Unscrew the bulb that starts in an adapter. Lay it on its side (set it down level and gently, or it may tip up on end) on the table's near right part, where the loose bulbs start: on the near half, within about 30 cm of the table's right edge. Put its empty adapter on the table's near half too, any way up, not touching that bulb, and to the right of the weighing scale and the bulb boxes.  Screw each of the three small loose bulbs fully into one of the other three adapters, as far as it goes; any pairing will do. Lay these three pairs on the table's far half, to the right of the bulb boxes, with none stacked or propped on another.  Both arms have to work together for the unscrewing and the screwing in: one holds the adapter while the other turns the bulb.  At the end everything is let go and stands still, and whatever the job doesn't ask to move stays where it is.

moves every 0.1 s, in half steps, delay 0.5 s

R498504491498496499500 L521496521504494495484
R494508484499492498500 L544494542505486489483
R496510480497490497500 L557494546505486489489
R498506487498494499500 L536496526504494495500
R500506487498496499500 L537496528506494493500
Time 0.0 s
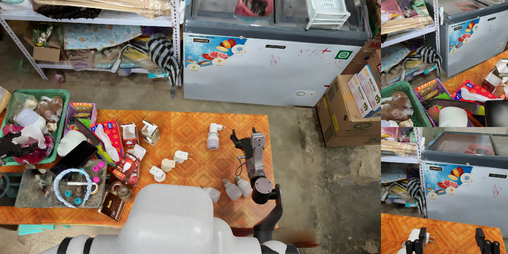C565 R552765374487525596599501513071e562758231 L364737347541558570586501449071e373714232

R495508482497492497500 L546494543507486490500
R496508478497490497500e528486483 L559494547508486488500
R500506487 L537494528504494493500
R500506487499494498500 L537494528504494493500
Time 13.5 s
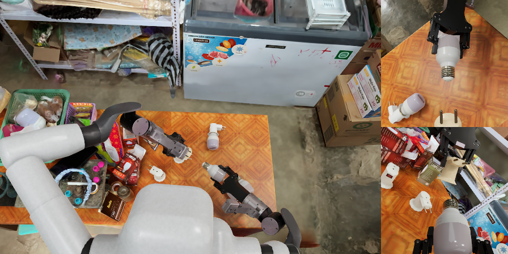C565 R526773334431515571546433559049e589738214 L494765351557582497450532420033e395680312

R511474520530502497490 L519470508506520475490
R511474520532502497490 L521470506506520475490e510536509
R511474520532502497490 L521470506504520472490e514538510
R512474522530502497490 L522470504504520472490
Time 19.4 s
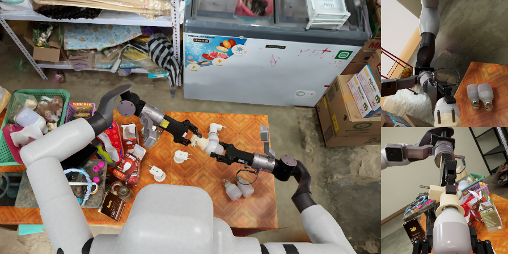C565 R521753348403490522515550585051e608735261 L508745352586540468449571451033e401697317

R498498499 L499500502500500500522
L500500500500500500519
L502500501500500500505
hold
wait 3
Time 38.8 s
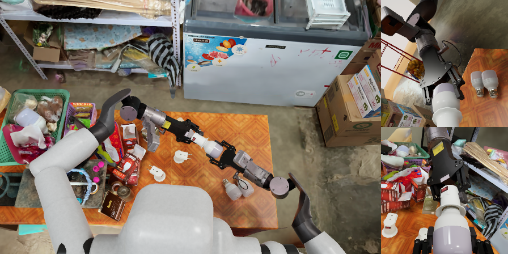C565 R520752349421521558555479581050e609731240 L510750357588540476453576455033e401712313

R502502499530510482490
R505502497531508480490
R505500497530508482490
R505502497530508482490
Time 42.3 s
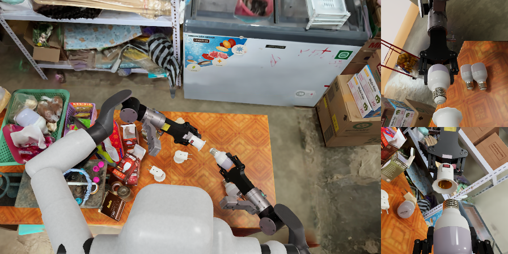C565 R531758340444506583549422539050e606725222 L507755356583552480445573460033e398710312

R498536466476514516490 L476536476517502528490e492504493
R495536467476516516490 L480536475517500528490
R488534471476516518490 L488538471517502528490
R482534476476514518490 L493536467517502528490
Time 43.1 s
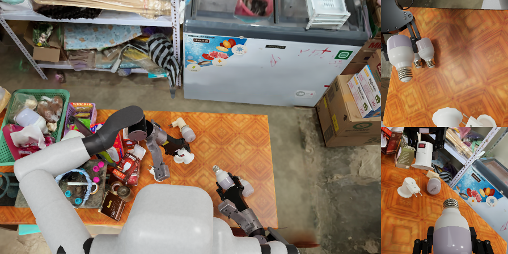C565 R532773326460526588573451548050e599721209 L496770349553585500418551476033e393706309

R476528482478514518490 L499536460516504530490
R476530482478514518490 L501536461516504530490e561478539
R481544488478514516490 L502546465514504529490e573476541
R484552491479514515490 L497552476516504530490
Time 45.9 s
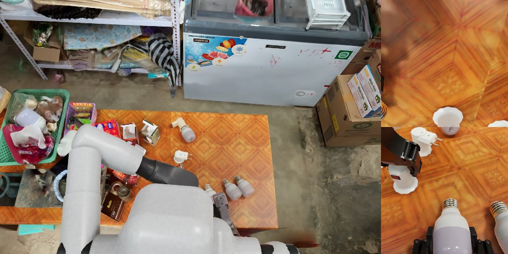C565 R523804317472557577594500534057e578734203 L493802335495594534401500486043e431697326

hold
hold
hold
hold
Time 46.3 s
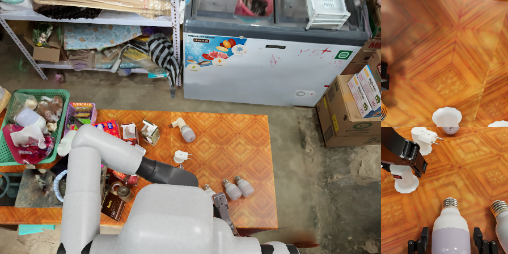C565 R523805317472557577594500534065e578734202 L493802335495594534401500486054e430696326

R501486496500500500492 L500470500
R502472492500500500492 L501440498
R505468489500500500495 L506428500
R508462488 L505436506501490498500
R507456485 L503442511501482498500e507450498
R507454485 L502460520499472498500e515458500
R511456485 L504474528501468498500
R524470490500496500500 L503484530501464498500
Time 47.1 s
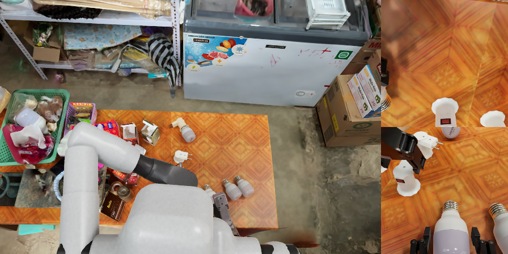C565 R523801316472556578594500534059e578732201 L493795334495594534401500486054e429692326

R535484496 L505486526499464498500
R544494499502494501500 L503486524497466497500e517482499
R548498500502490501500 L503484524497466495500e519476499
R554506500502490499500 L500482534502464499500
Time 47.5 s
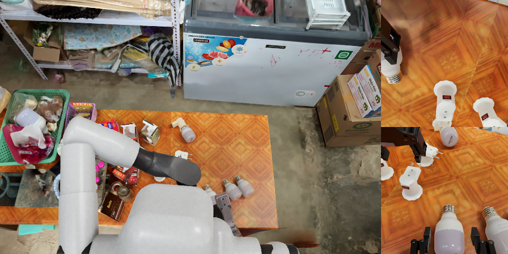C565 R524793314472556578594500534058e580727199 L492786335492595531403500474054e429685326

R554504502502492499500 L502486528501464498500
R552506501500492500500 L505492525499466498500
R552506501502490501500 L503500524497464497500e521496500
R554508502502492499500 L503506524497464497500e523496501
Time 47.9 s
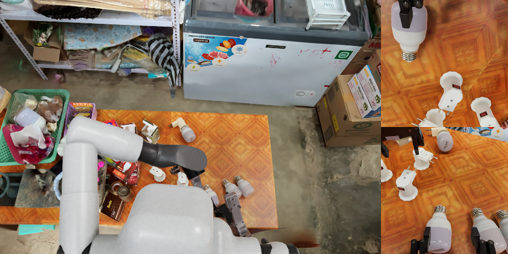C565 R529788314469555578593501536058e585720198 L492783340485595526414501449054e431684326

R554512502501492498500 L499506531501464498500
R552512501502492501500 L501510525499464498500
R554512502502492501500 L504512522497464497500
R550512500501492498500 L504510520497468497500e521506500
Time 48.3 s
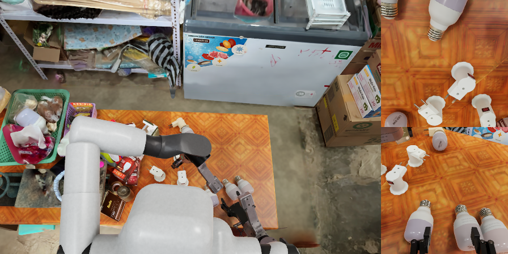C565 R541788314463552577590501543058e592715200 L492780346480596520432501426054e434683326

R541508502502494499500 L504508516499472498500e521500500
R533508502502496501500e499504502 L501504519502478501500
R521506500e494508498 L501504511500488500500
R518500503500498500500 L503506505498490499500
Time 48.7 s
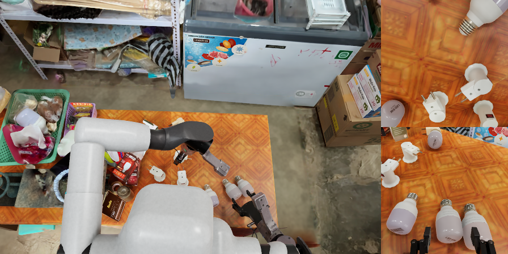C565 R551790315458550575587501549058e596712202 L491782352477596514454502411054e437685327

R516500503 L503504503498488499500
R518502503502498501500 L503504503498490499500e513492500
R514502502 L503502503498492499500e513490498
R514502502500498500500 L499500510502492501500
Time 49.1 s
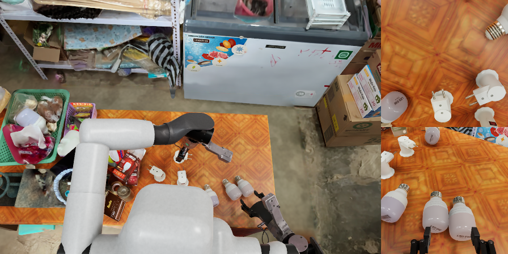C565 R558792315454550574585500552058e598711203 L492783355476597509470502405054e440686327

R511500503 L502502507500490500500
R511502503500496500500e494510498 L503504503498490499500
R510500503e490512497 L504502501499494498500
R510500503 L504500499
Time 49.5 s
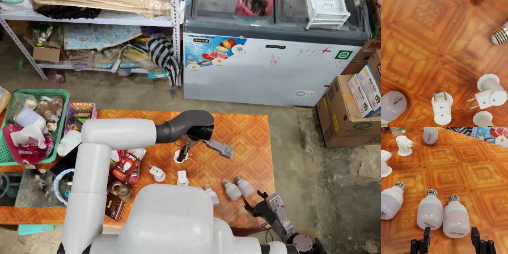C565 R561792316453549574585500553058e598712204 L492784356476597505478500402054e441686327

Le507490498
Le509490498
hold
hold
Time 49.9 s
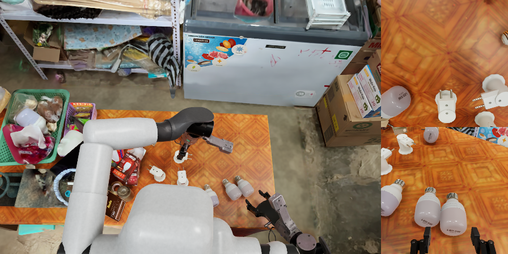C565 R563792316451549573583501555058e598712204 L491785358476597504484500401054e442686327

hold
hold
hold
hold
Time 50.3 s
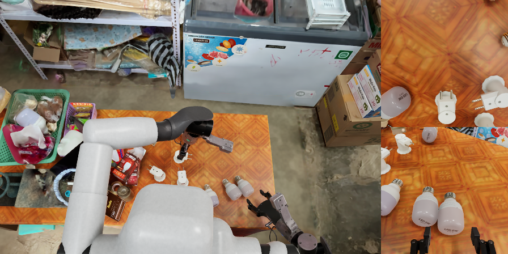C565 R564792316452549573583501555058e598713204 L491785358476597504484500401054e443685327

hold
hold
R496522507500502500500 L496522501
R492544512 L493544502
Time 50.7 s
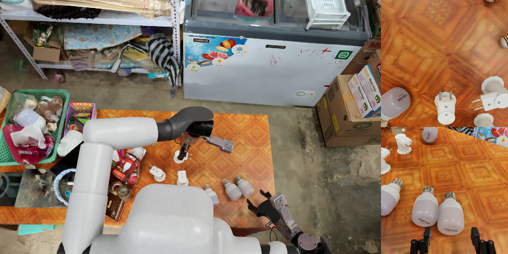C565 R564792316452549573583500555058e598713204 L492785358477597504484500401054e443686327

R488546517 L490554497498498501500
R490540520502502501500 L490550497
R493522515 L494530498
R489512515 L497524497
R485510521 L498526499
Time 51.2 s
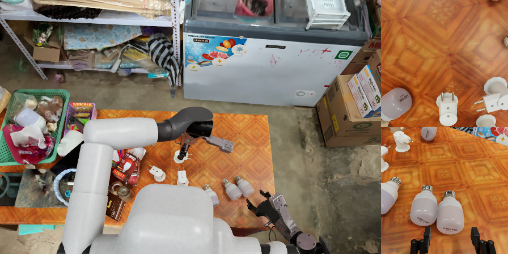C565 R564796317452549573584500555058e598715205 L491787359477597505484501401054e443687327

R485508523 L497526497
R487504521 L496520499
R488502517 L498514499
R493502510 L499508498
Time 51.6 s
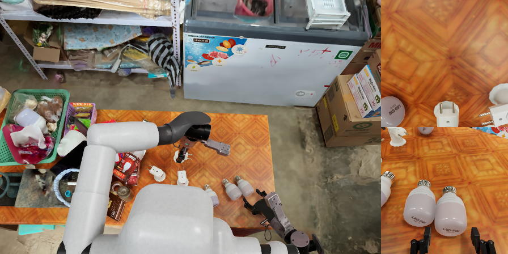C565 R562802320453548574584500554058e597722208 L490795358476597504485500401054e443693327

R494502507 L499508498
R494504507 L498510499
R493502510 L498510499
R493502510 L498510499
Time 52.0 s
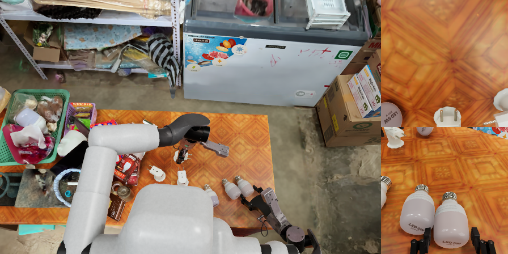C565 R559804324453548574584500554058e597725210 L489799359476597503485500401054e444696327

R493502510 L499510498
R494502507 L499508498
L500504500
hold
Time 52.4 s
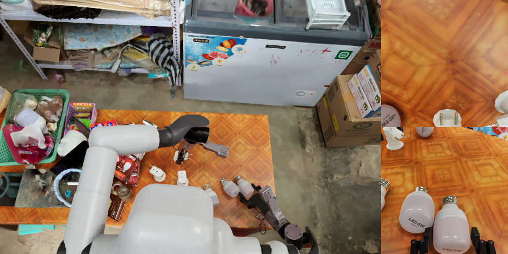C565 R558804325453548574584500554058e597727211 L489800358476597503485500401054e444697327

hold
hold
hold
R500500500500500500460 L501502498500500500460
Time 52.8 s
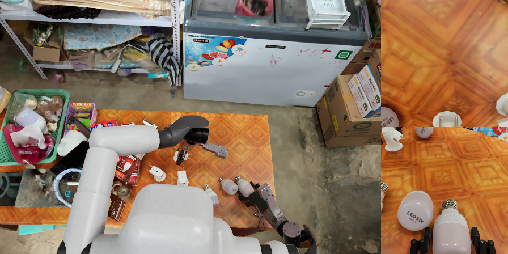C565 R557804327453548574584500554058e597728212 L489802358476597503485500401054e444698326

R500500500500500500460 L501502498500500500460
R500500500500500500460 L500500500500500500460
R500500500500500500460 L500500500500500500467
R500500500500500500460 L500500500500500500467
L500500500500500500467
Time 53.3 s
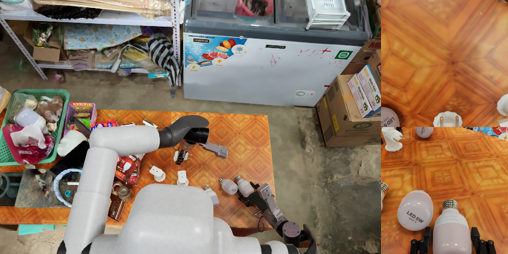C565 R557804327453548574584500554054e597728213 L489802359476597503485500401047e444698326

hold
hold
hold
hold
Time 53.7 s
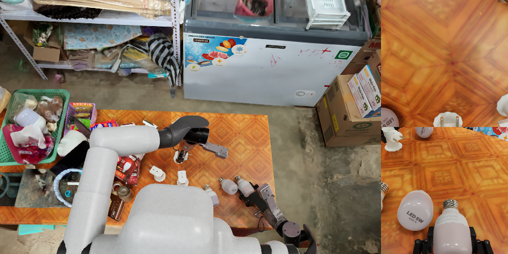C565 R557804327453548574584500554049e597728213 L489802358476597503485500401034e444698326

R508462509508498494490 L509456498500506492490
R518426518516498488490 L520414498501512484490
R516418517521496485490 L524400505503514478490
R507428512521494485490 L520412502503516476490
R493450510522494484490 L516436501504518474490
R482464511524494482490 L514456502504520472490
R475472507526494485490 L510468501503520470490
R474472509526494485490 L508470500503520470490
R474472509526494485490 L508470500502520471490
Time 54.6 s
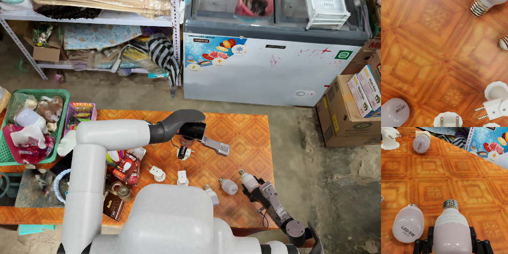C565 R560793330455544578583489555049e598724210 L492790358486599505478502402034e437689327

R474470511526494485490 L511470499502520471490
R474470511526494485490 L510470501502520471490e441520480
R474468511526494485490 L508470500502520471490e444524479
R474470511526494485490 L511472497501518469490
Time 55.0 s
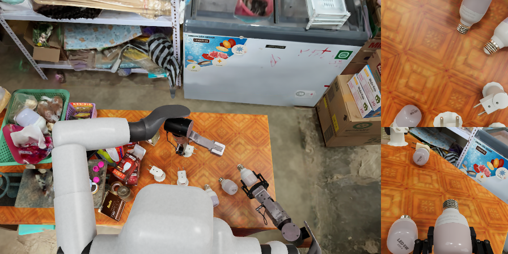C565 R557784333457534583577466554049e597723209 L496779358510599508463511408034e421685325

R474470511526494483490 L510472501501518469490
R476472510526494483490 L508472500500520471490
R476472510526494485490 L508472502502518471490
R478474510526494485490 L507472504502518471490
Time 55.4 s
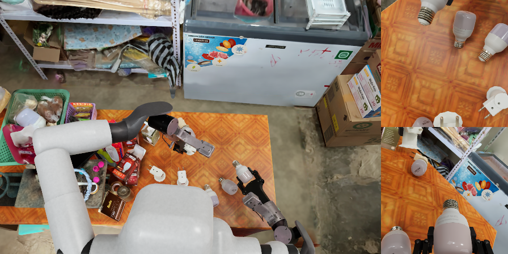C565 R552778335457524587569446549049e594726208 L499773358531595506452522415034e409687321

R478474510526494485490 L507472504502518471490
R478474512524496484490 L507472504502518471490
R478474512524496482490 L508472502502518471490
R476472510526494483490 L509472505502518471490e494534492
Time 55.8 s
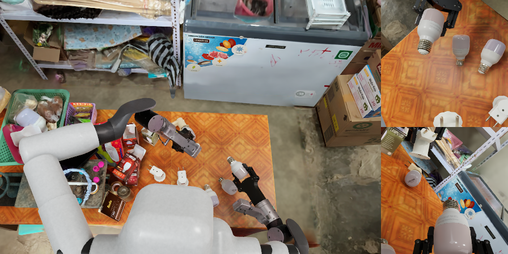C565 R546772337455513588558429540049e592729209 L502767356552585500445534424034e401691317

R476474510526494485490 L509472505502518471490e499538496
R478474510526494485490 L507474504500518471490
R478474510526494485490 L508474502502520471490
R478474512526494483490 L510474503502520471490
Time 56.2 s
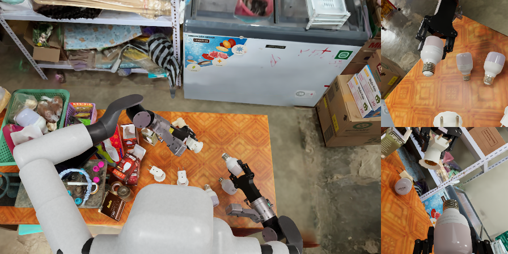C565 R542767339452502588546416527049e590733210 L504761356568573492442547433034e397695314

R476474511526494483490 L512472502500520471490
R478474512524494482490 L511474503502518471490
R478474510524494482490 L511474503502518471490
R488484507515498492490 L506484502501510484490
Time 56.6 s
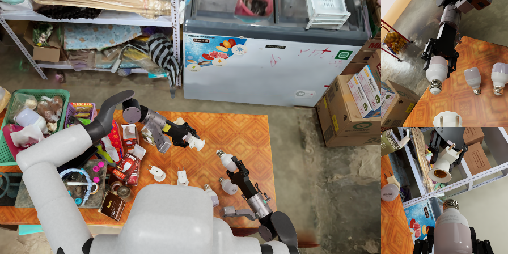C565 R537761341448492585534407512049e588737213 L506756356580557482444560443034e398701314

R499496504 L503496505e508516500
Le502512499
hold
hold
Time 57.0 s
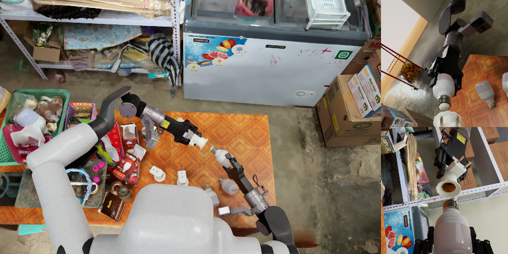C565 R532756342442483580521402495049e588740217 L508750355587539469450573452034e402705316

hold
R489498509498498501506
R478494518
R468490522497496503500
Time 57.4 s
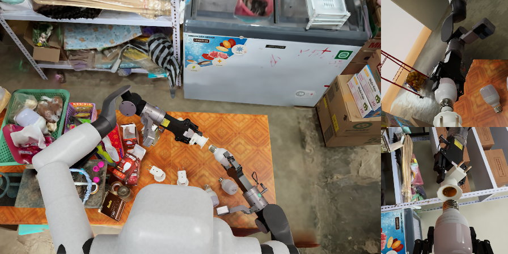C565 R531754343442481579519402491049e588741218 L509749355588536467452575454034e404708316

R470488518498496506500
R479490513
R483494509498498501500
R484496510495498503500
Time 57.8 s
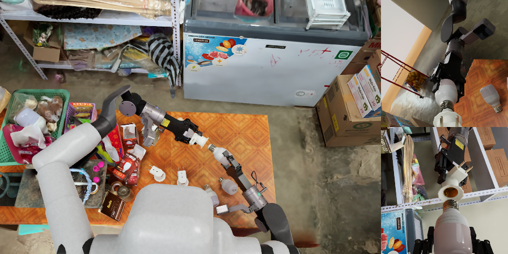C565 R529755344441482579519402492049e588742219 L509749356588535467452575454034e404708316

R483494507
R488496507
R488496505494496505500
R490496505489496507500
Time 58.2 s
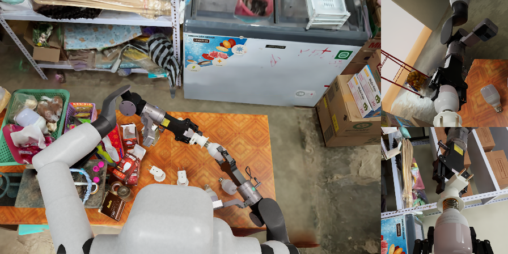C565 R524753348440482578521402494049e586745223 L509748356588536467453575454034e404708316

R491498502479494513500
R492496500471492519500
R493496496470490518500 L503500497
R495496496470490518500 L503500497
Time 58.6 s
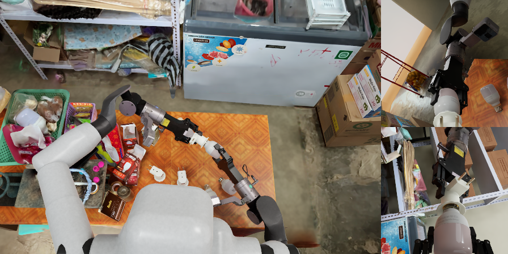C565 R522752349440483578523403496049e586747224 L508748356588536468452575454034e404708316

R495496496470490518500 L503500497
R495496494470490518500
R495496494470490518500
R497496497470490518500
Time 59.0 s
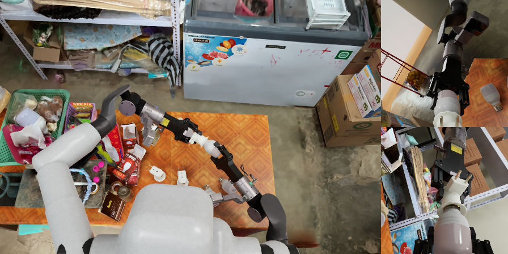C565 R521753350438490578534407515049e587746225 L508748356588536468453575454034e404708316

R497496497470490518500
R497496497470492518500
R494496498471492519500
R496496499471490519500
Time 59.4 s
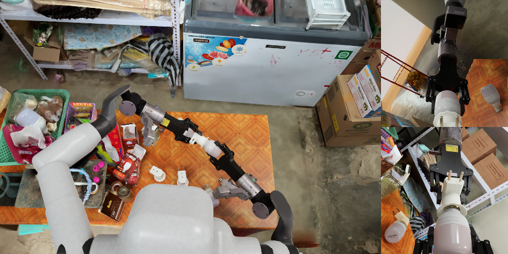C565 R521753350434499575545420538049e590744226 L509748356588536468453575454034e404708316

R497496497470490518500
R497494497470490518500
R496494499470490518500
R496496499471492520500
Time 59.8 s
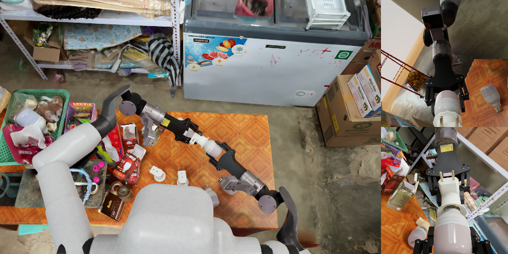C565 R521753350430506571553439558049e594743228 L509748356588535468453575454034e404708316

R499496498471492520500
R499496498469490520500
R501496498470490518500
R500496500470492518500
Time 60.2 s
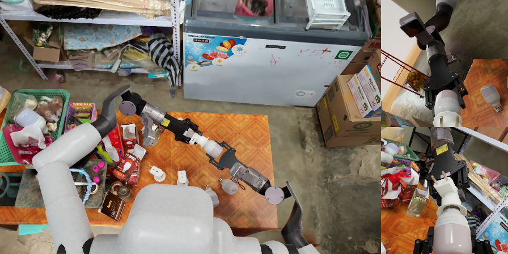C565 R521753349424512564556463574049e597742232 L509748356588536468453575454034e404708316

R500496500469492520500
R500498500469492520500
R500498500470492518500
R499498498469490520500
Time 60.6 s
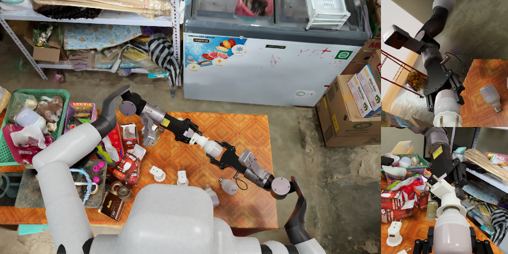C565 R520753349418514556555490583049e598742236 L509749356588536467452575454034e404708316

R499498498469490520500
R499500498467492519500
R497500497480494511506
R497502497495498503500
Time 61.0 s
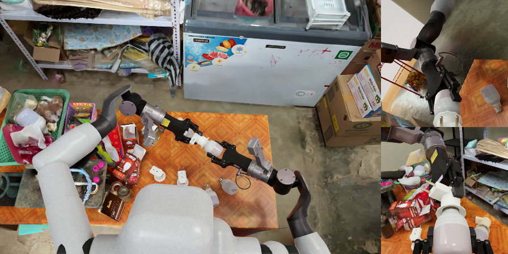C565 R521752349413514548550518585049e599743240 L509748356588535467453575454034e404708316

hold
R497502497
hold
R497500497
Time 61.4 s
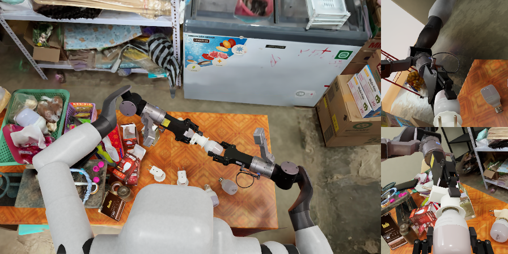C565 R521752349409512541542541581050e599744244 L509748356588535467453575454034e404708316

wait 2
R499500498499498502490 L500500500500500500521
L500500500500500500521
L500500500500500500518
R503498505 L498502499500500500505
R503498503
R503500503
hold
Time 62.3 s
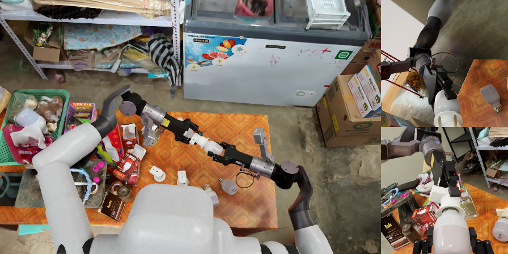C565 R520752348409512539540544580050e599744245 L509748356588535467453575454042e404708316

hold
hold
R511502493 L484494506
R523504486 L467486511
R527512485499502498490 L460490515500496506500
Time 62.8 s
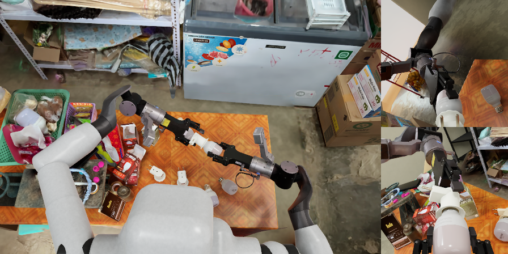C565 R520752348409511539540544580050e599744245 L509748356588535467453575454054e404708316

R527516487 L462498509501494511500
R520522498500508492490 L468510496502490520500e463494478
R515532513502514486490 L471522487502486528500e456492472
R507534519503516482490 L475518480502484528500
R505536525502518480490 L475520480504484528500
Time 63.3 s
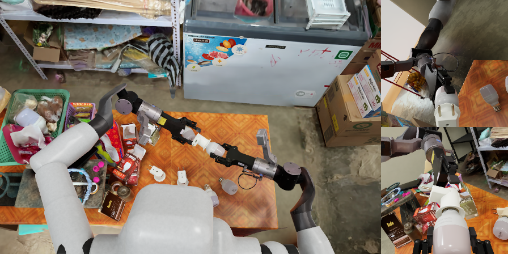C565 R523752347409511539540543581050e600743243 L505747357588535467452575454054e402707315

R503536524501518482490 L473522477504484528500
R502536521503518482490 L473524477501484530500
R502536521503518482490 L473524479501484530500
R501536523503518482490 L473524479503486530500
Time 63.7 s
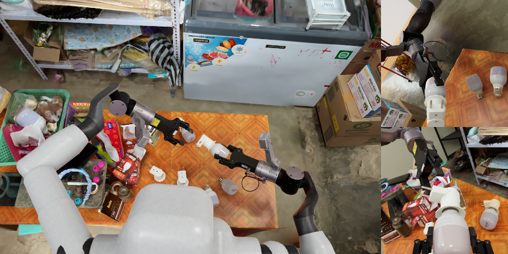C565 R527757349413517546549539578050e600742240 L498750356583550476445567450054e395705311

R501536523501518482490 L471524477503486530500
R501534523501518482490 L473522477503484530500e490496491
R501532525504518480490 L473524479501484530500e495498494
R500532527504518480490 L477522479502484528500
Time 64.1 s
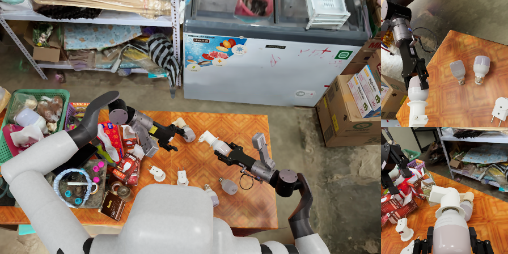C565 R529765355424528559565529570050e598743239 L492755353573567487439555443054e388700306

R500532527503516482490 L473524477503484530500
R501532525505516483490 L474524475501486532500
R503536526503518482490 L475524478501486532500
R501536525503518482490 L477524479503486530500
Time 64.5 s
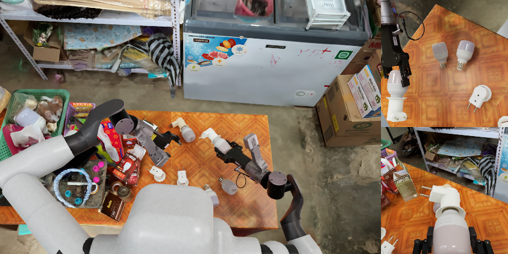C565 R531773361439537570578517560050e595746238 L486761349556583497435542437054e385697304

R502536528503518482490 L478526477503484530500
R501540525503518482490 L480528477501484530500
R499552516503516484490 L484534483501486530500
R496558507502514486490 L487538488502488528500e552472541
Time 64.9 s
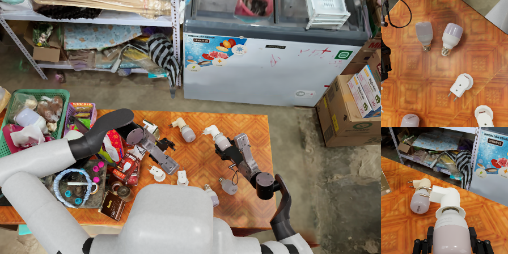C565 R533780367455543578587503549050e590750240 L480766345536593504436528429054e387695305

R497542503500508492490 L494526492501492519500e541468529
R496534501499504496490 L490524499502492520500
R501532502502506494490 L490528497502490520500
R496534499499504496490 L494528492501492519500
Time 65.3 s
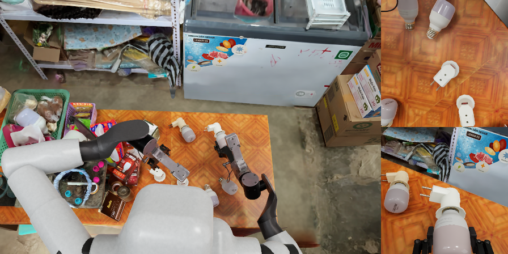C565 R534787372470545584592491538050e584754242 L475771342517598509440517422054e391693309

R496522499499502498490 L495520494500496513500e536482519
R500512500 L497518497499496510500e533478516
R500508500 L493514502503494511500
R498506499 L494514500501494511500
